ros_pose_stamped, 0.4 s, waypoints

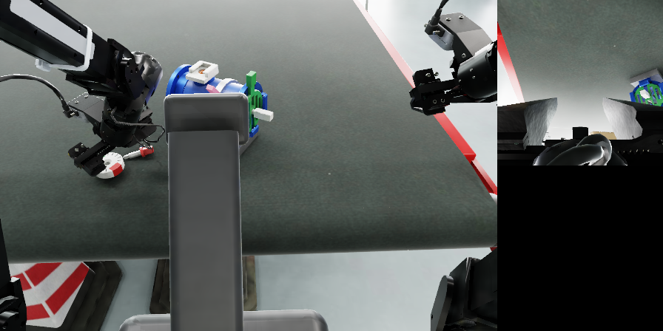R 314 -307 203, 62 16 -76, -26 96 -1, 60. L 396 230 51, 33 41 -85, -81 58 -4, 79. Camera -163 -18 507, 75 -2 -66, -3 -100 -1
right_pose: {position: {x: 0.3137, y: -0.3067, z: 0.2027}, orientation: {x: -0.126, y: 0.931, z: 0.042, w: 0.340}}
right_gripper: {position: 0.0596}
left_pose: {position: {x: 0.3962, y: 0.2299, z: 0.0506}, orientation: {x: -0.443, y: 0.854, z: 0.108, w: 0.251}}
left_gripper: {position: 0.0794}

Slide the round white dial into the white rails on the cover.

right_pose: {position: {x: 0.3137, y: -0.3067, z: 0.2027}, orientation: {x: -0.125, y: 0.931, z: 0.042, w: 0.340}}
right_gripper: {position: 0.0598}
left_pose: {position: {x: 0.4045, y: 0.2454, z: 0.0226}, orientation: {x: -0.441, y: 0.855, z: 0.116, w: 0.248}}
left_gripper: {position: 0.0801}
